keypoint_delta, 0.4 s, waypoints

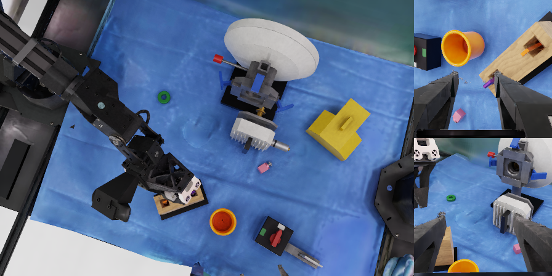R 95 641 -101, -23 8 97, 97 0 23, 58. L -58 734 35, 31 83 -47, -78 51 37, 30. Camera 911, 0 98 20, 100 0 0

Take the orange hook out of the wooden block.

R500500499496500500505499501 L489501449477522611452553555
